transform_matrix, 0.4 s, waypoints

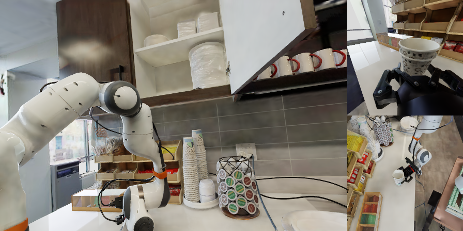R 463 202 55, 35 90 -26, 93 -37 0, 87. Camera 8 -613 461, 72 69 8, 70 -71 -10
matrix: 0.091 0.931 0.354 0.463 0.241 -0.365 0.899 0.202 0.966 0.003 -0.257 0.055; gripper: 0.087

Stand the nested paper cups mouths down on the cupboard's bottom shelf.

matrix: 0.091 0.931 0.353 0.462 0.239 -0.364 0.900 0.202 0.967 0.003 -0.256 0.055; gripper: 0.075
